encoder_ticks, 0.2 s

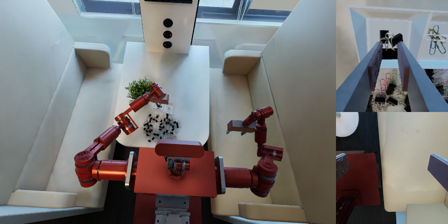R joints 141 -57 -100 -101 50 140 25, 331 -419 90, 4 0 -100, -2 -100 0, 94. L joints -143 -106 141 -54 -28 92 -43, 536 117 49, 13 -7 -99, -13 -99 5, 18. Camera -105 40 1201, 46 0 -89, 5 -100 2
3650,1397,907,893,2612,3643,2330,94,422,841,3652,1431,1730,3099,1556,18

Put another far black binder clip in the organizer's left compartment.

3650,1397,907,893,2612,3643,2330,94,425,848,3682,1443,1711,3074,1553,0
